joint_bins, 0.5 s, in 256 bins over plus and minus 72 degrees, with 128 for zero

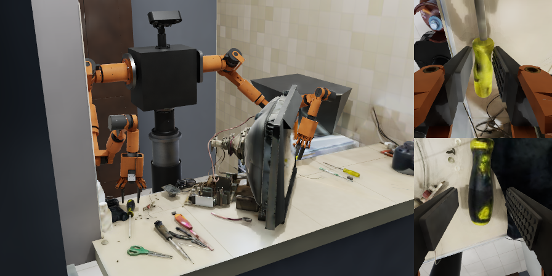R joints 138 -84 -93 -88 2 137 17, 436 -333 49, -3 -9 -100, -32 -94 9, 51. L joints 52 54 -91 -75 129 -117 92, 383 541 49, 0 -32 -95, 100 -2 1, 22. Camera 1911 -775 860, -83 44 -34, 47 88 0

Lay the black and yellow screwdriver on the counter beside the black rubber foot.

125 128 129 131 127 123 130 183 124 128 130 140 131 134 136 0
